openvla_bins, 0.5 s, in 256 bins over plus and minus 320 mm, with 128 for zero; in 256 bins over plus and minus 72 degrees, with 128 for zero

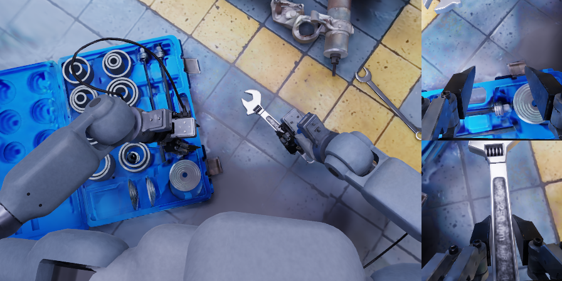R 181 -29 1325, -35 -20 91, 71 -69 12, 23. L -33 -9 1246, 56 10 82, 6 99 -16, 51. Camera 1442, 0 -16 -99

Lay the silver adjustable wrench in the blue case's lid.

95 137 123 128 119 69 0 128 128 128 128 128 128 125
